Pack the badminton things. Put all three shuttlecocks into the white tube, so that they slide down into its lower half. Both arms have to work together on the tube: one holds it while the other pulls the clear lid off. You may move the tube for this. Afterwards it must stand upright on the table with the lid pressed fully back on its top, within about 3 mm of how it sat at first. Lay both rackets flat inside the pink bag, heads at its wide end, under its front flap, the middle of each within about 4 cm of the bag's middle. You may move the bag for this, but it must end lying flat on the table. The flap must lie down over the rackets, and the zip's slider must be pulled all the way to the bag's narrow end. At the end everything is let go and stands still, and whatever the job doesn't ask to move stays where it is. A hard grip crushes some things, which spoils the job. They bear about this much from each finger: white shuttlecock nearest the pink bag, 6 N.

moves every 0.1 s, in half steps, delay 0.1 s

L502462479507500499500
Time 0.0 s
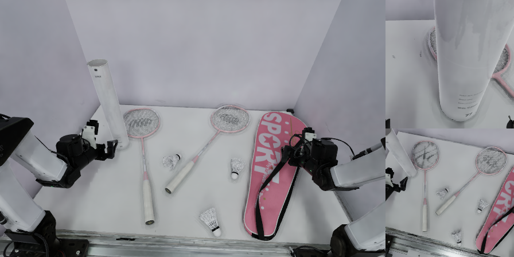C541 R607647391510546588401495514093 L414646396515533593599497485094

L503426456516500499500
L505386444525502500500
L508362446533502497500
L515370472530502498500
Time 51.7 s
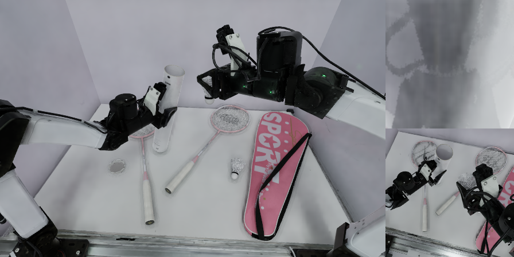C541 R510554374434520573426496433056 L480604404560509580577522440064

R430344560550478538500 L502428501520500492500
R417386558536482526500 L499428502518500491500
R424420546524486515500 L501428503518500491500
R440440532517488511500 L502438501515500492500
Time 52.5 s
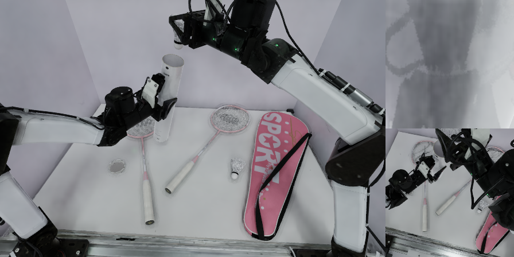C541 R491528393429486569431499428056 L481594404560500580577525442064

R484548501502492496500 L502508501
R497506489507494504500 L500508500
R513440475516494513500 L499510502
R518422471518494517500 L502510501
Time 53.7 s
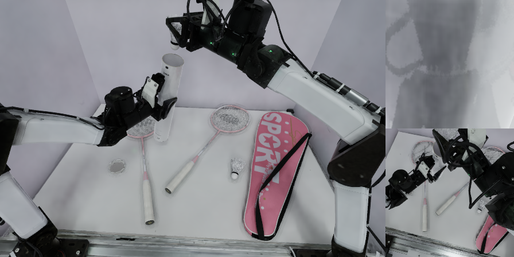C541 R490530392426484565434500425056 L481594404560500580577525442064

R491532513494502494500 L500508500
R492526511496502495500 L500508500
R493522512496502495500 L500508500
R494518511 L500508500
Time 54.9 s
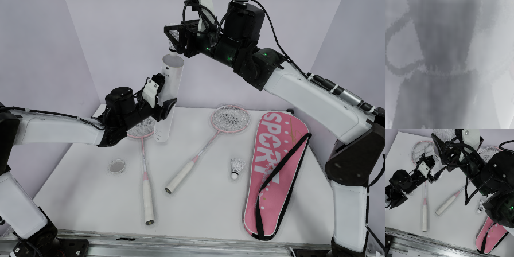C541 R488535393426488566434500425056 L481594404560500580577525442064

R503492499
R503492499
R503492499
R501492498
R501494498
hold
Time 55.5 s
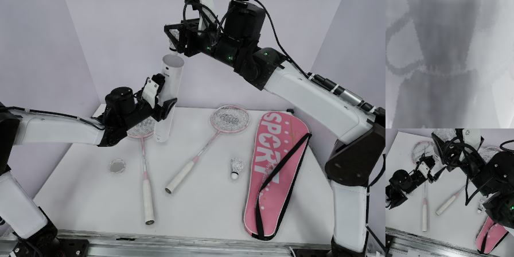C541 R489534393426487566434500425056 L481594404560500580577525442064

hold
R499504502
hold
R495528504
R490552510
R485574512
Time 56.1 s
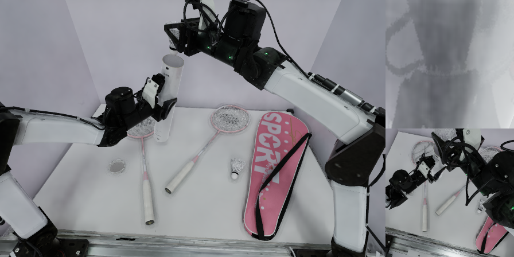C541 R487538394426489566434500425056 L481594404560500580577525442064

R491566509
R498538504509500509500
R503520499511500513500
R508490493512500515500
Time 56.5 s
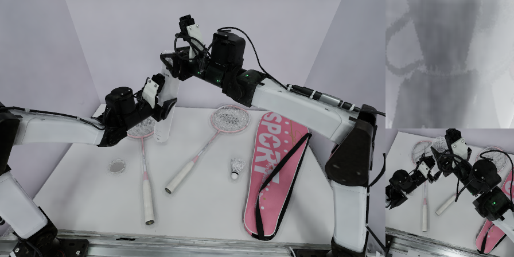C541 R484555398425494566434501425056 L480595405559501580578525442064

R510478490510500512500 L503494499
R510474485507498508530 L504488497
R510474485505498507530 L504488497
R508474484505498507520 L503488499
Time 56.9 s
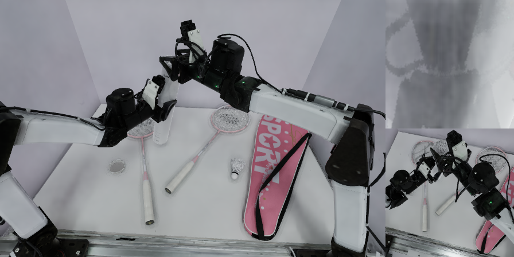C541 R484556398426491567433501426084 L480596405559503580578525442064

R508474484505498507500 L501488498
R510474485505498507500 L500488500
R511472488503500506500 L500492500
R508474489503500506500 L500492500
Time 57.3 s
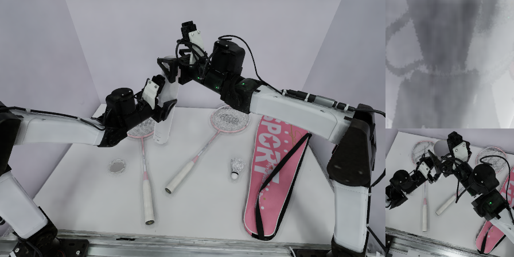C541 R484555398426490566433501426085 L480596404560502580577525442064

R504484493 L500494500
R525486479 L500494500
R547484462 L500496500
R577500448483508493500 L500496500
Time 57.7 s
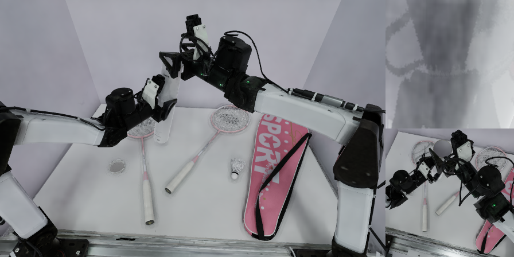C541 R488552395426488566433501426085 L480595404560501580577525442064

R599504441474514493500 L500496500
R597550463457526491500 L499496502
R583608492442534485500 L499496502
R567662515428540478500 L500496500
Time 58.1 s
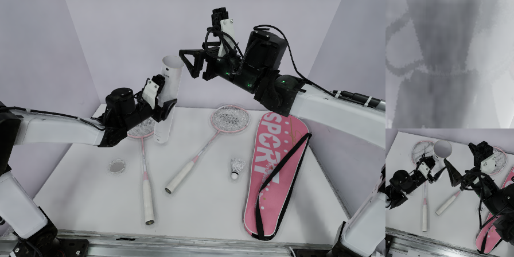C541 R505546385432491572428492431085 L480595404560501580577525442064

R555700525420542471500
R560706518418544470500
R571690511419544473500 L499496502
R580676502423544475495 L499496502
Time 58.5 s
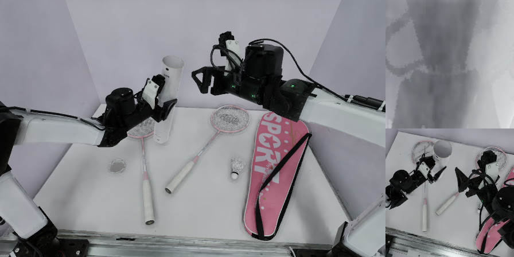C541 R512569388446524581416479450085 L480595404560501580577525442064

R586670500425546476495
R588668497425546476495
R593668500425548474500
R590668500424548473500
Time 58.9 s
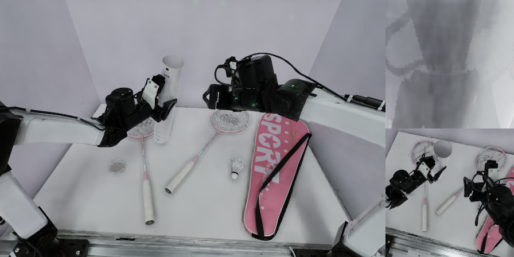C541 R523588387463553576407473473080 L480595404560501580577525442064

R587670498424546473500
R587668494422546472500
R589666486421544474500
R586660482422542477495
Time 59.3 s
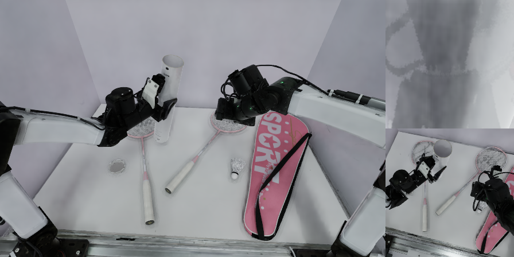C541 R534606389481575564403477499080 L481595405560501580577525442064

R586658475422540477495
R581656471422538477500
R578652469424538478500
R560642468437530482500
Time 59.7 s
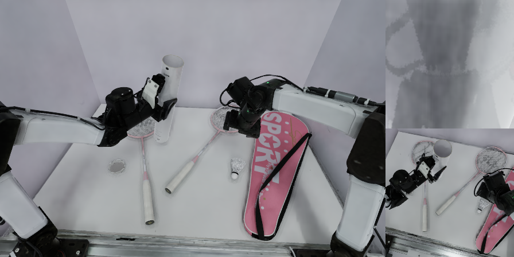C541 R547629390500594535404490527075 L481595405560501580577525442064

R543634466451520485500
R525592466467512489500
R517564468477506492500
R510542476481504492500
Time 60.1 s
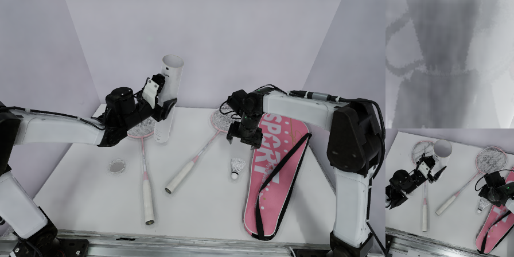C541 R551641389505597522407497535075 L481595405560501580577525442064

R510536481484502492500
R509536478484502492500
R511536479484502492500
R511532479484500492500
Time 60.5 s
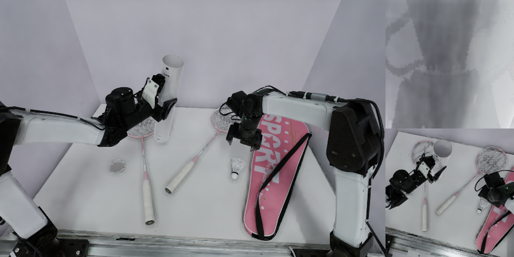C541 R551643389505598521407497536075 L481595405560501580577525442064

R512524481486500493500
R510512485491500495500
R506500489
R503496495
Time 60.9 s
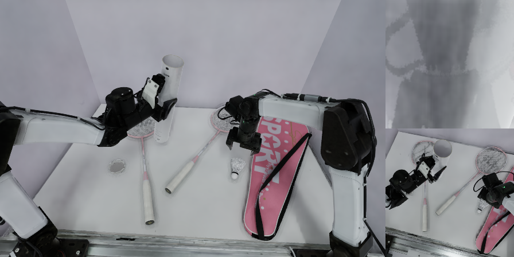C541 R552646387508599515407502537075 L481595405560501580577525442064

R501496498
R500496500
R500496500
R500496500
R500496500
R499494502
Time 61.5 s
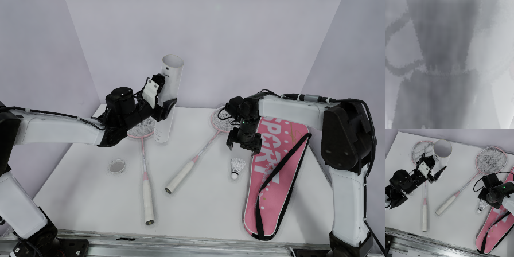C541 R552647386508599514407502536075 L481595405560501580577525442064

R499494502
R499494502
R499494502
R499494502
R499492502
R496514503
R494536503
R494558503
R493570510
R490570515
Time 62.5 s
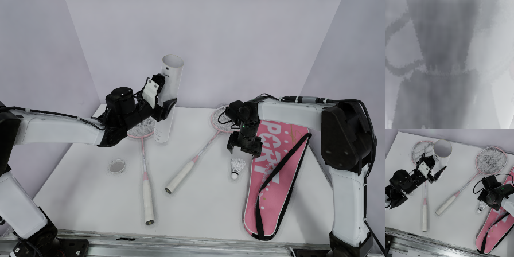C541 R553651385509599513407504537075 L481595405560501580577525442064

R489572517
R489572517
R491572513
R492558511
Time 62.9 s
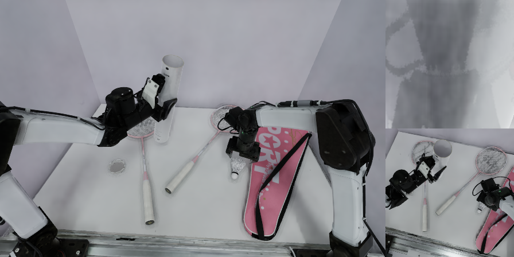C541 R553659386508599515407502537075 L481595405560501580577525442064

R493542510
R494532508
R494528506
R496528503
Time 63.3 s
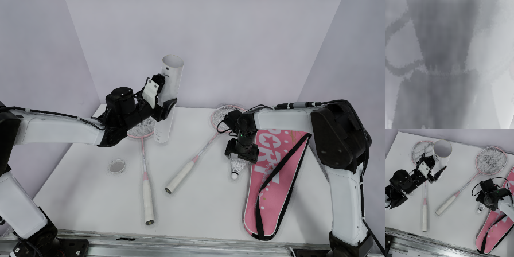C541 R552660386507598516407501537075 L481595405560501580577525442064

R497528501
R499526502
R500518500
R498508499
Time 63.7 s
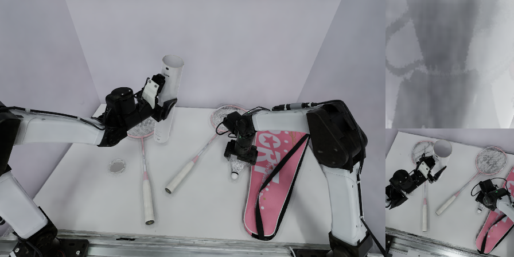C541 R552663387508599515407502537075 L481595405560501580577525442064

hold
hold
hold
hold
R500498500501500498480
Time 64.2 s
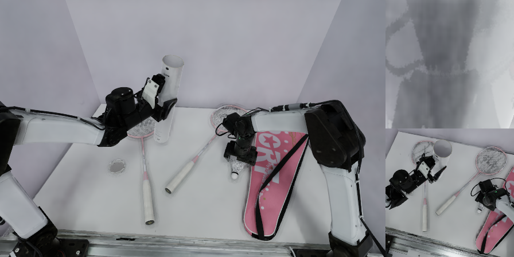C541 R552664387508599515407502537075 L481595405560501580577525442064

R500498500501500498480
R500498500501500498487
hold
hold
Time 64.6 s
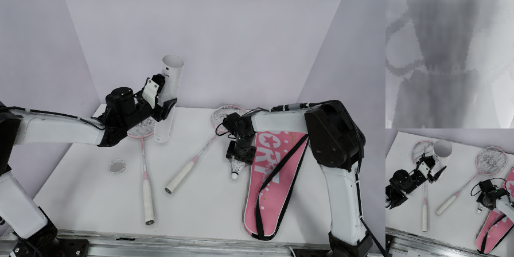C541 R552664387508599515407502537057 L481595405560501580577525442064

hold
hold
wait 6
R502468501
R502438501
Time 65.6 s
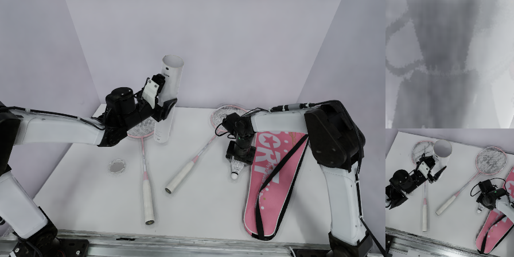C541 R552664387508598515407502537057 L481595405560501580577525442064

R499410502
R497386505
R499374502
R501368498
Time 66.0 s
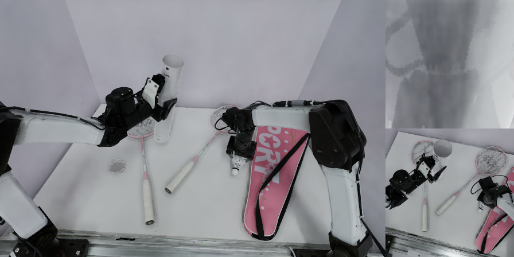C541 R552654388509598515407503537057 L481595405560501580577525442064

R504400493
R506434489
R507464488
R502474492
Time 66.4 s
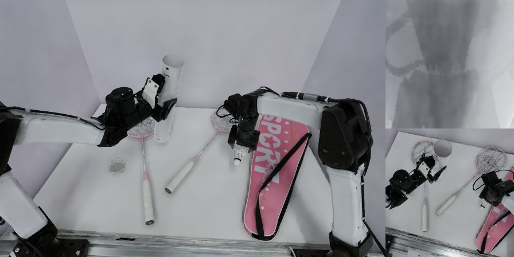C541 R552645387510599514407504537057 L481595405560501580577525442064

R498474499
R497474501
R496474503504500505500
R495476504504500505500
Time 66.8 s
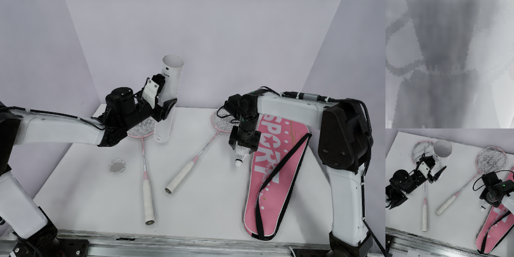C541 R553644387510599514407504537057 L481595405560501580577525442064

R495482504
R496494503
hold
R499506497
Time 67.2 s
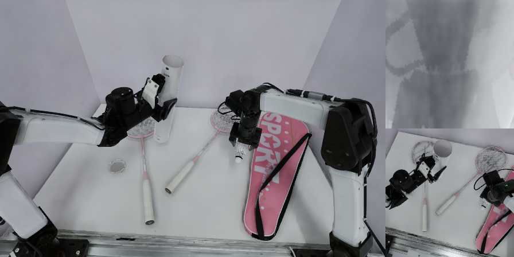C541 R552641387509598516407502537057 L481595405560501580577525442064

R499506497
R499506497
R499506497
R499506497
R499506497
R499506497
R499506497
R482462495516488504500
R465418493536476510500
R451376490552466514500
R443344501566460517500
R442338515573460516500
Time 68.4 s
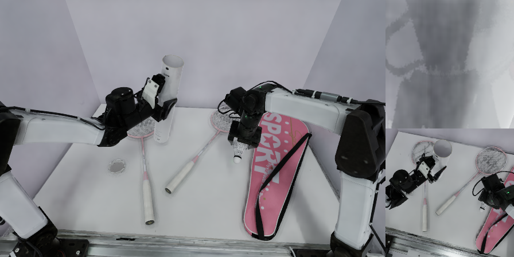C541 R545627383498595532404490524057 L481595405560501580577525442064

R447352519573462512500
R447366519570464508500
R444364520572464509500
R444354520574464510500
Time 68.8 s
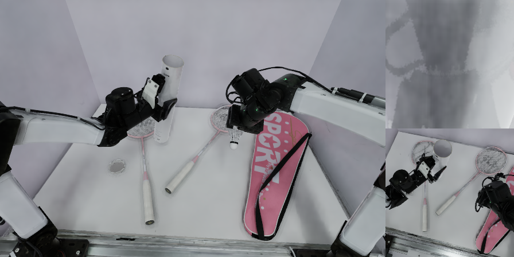C541 R538608381484582554402479503057 L481595405560501580577525442064

R442344519575464513500
R441338518577464513500
R439336517578464514500
R438336515578464514500
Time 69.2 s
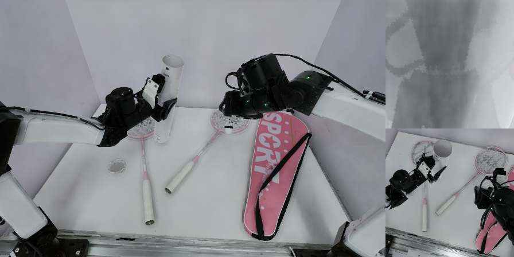C541 R528584380464558573407474474057 L481595405560501580577525442064

R436332514579464517500
R434326508578464519500
R431322502578460519500
R428314496579458522500
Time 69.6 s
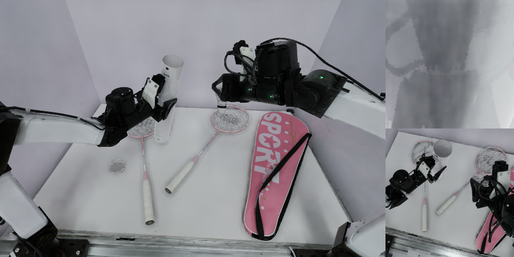C541 R520566381449532580414481453057 L481595405560501580577525442064

R429300489583456523500
R419300500579458526500
R408320512574462523500
R400368540555472516500
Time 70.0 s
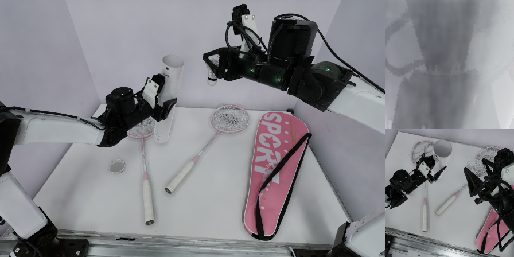C541 R510540380432501574427491433057 L481595405560501580577525442064

R398410559538482509500
R419442559525490504500
R438462553517494502500
R454478544510498498500
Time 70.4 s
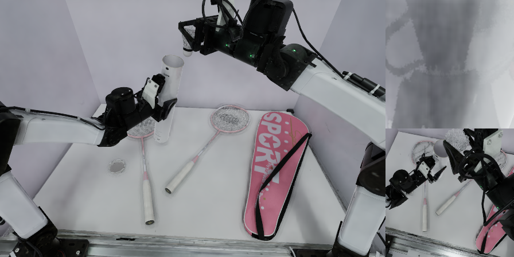C541 R496530388427490568432497427057 L481595405560501580577525442064

R460478542509498500500
R467512537507500499500
R471552532
R481558526503500495500
